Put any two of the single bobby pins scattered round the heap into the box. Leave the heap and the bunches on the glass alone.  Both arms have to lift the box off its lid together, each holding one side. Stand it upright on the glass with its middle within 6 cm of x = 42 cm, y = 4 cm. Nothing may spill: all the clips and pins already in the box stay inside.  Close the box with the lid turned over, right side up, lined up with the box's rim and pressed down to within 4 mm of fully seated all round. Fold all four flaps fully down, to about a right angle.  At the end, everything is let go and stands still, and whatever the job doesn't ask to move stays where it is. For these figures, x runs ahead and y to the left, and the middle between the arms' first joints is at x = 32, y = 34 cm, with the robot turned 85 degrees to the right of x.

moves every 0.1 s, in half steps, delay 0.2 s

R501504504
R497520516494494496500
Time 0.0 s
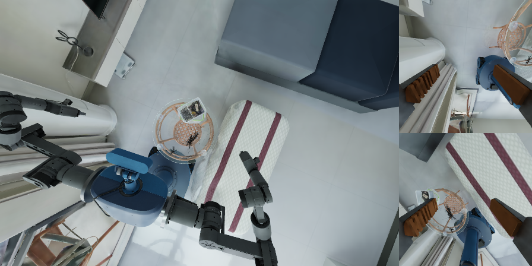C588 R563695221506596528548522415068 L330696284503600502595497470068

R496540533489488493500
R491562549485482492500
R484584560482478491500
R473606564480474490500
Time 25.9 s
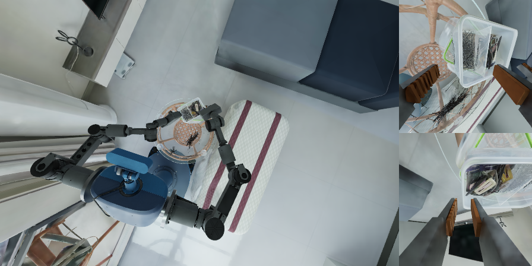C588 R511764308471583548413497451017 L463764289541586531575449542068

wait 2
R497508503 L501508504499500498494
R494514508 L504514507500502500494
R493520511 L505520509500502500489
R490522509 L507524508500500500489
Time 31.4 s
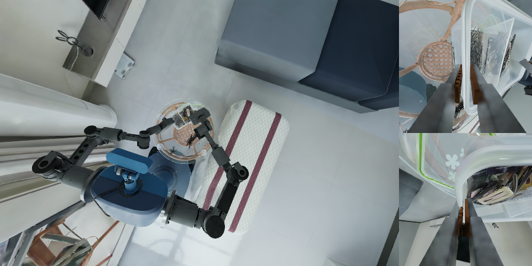C588 R491769301468583546416497446002 L450770278540586532573449546010

R482502485 L484502484
R483502487 L482502483
R481502487500498500500 L482502483500498500500
R481502487 L482500485
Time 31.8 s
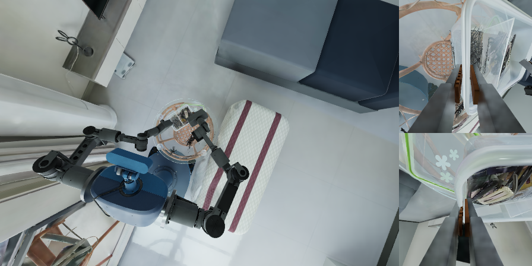C588 R487769298468583546416497445002 L447770275540586533572449547009

R483502487500498500500 L482500485501498502500
R482502485 L484502482
R480502485500498500500 L482502483500498500500
R481502487 L482502483
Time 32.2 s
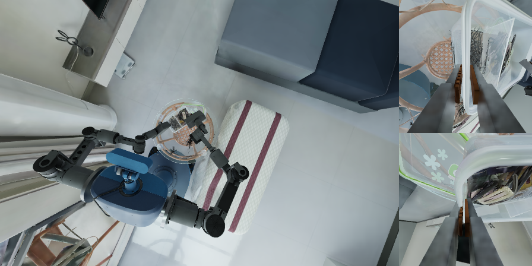C588 R483769295467583546417497444002 L443770271539586533572449548009

R483502487 L482502485
R480502485500498500500 L482502483500498500500
R481502487 L482502483
R481502487 L482502485
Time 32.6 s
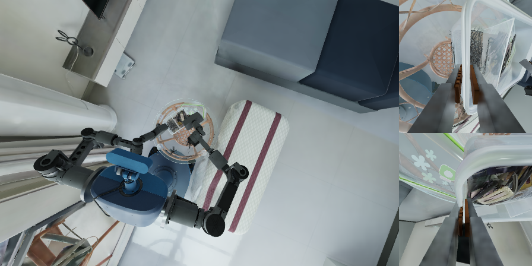C588 R479769292466582545418497443002 L439771268539586534571449548009

R480502485500498500500 L484502484500498500500
R482502485 L484504482
R483502487498498501500 L482504483
R481502487 L482502483
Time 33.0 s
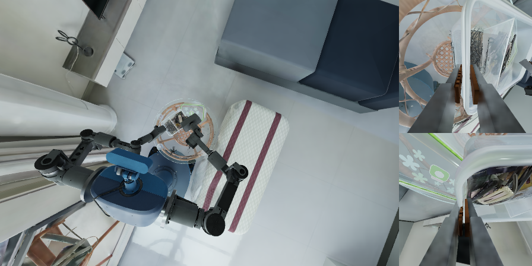C588 R475770289466582545419498442002 L435771264538586534570449550009

R480504485500498500500 L482502483500498500500
R481504487 L482504483
R481504487 L482504485
R480502485500498500500 L482502485500498500500
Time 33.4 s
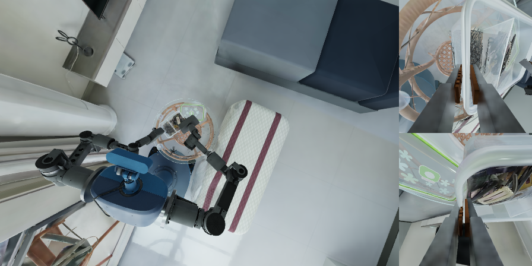C588 R471770286465583544419497441002 L432771261538586535570449550009

R480502485 L482502483
R480504485 L481504481500498500500
R480504485500498500500 L481504481
R480504485 L482504483500498500500
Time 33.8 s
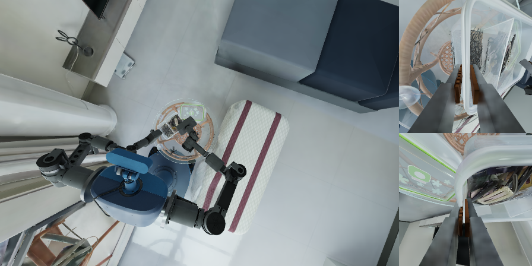C588 R467771283464583544420497440002 L428772258537586535569449551009

R480504485 L482504483
R480504485500498500500 L482504483500498500500
R481504487 L484502482
R481502487 L484502482500498500500
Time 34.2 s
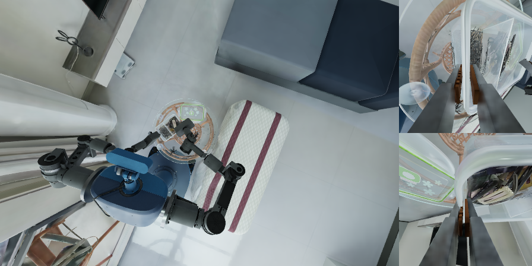C588 R462772280464582543421497439002 L424773254537586536568449552009

R481504487500498500500 L482504485
R483506487 L482508485500498500500
R483512487500498500500 L484512484
R486516488 L487514485
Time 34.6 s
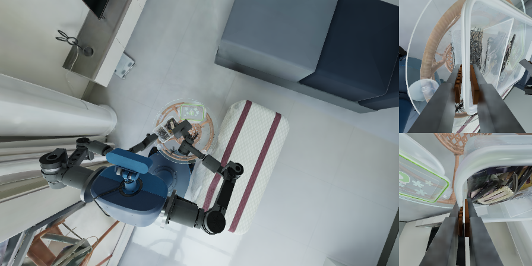C588 R458772278463582543422497438002 L421773251537586537567449553009

R491516492 L491516492
R497518497 L497518497
R500514500 L499514498
R500510500 L500510500
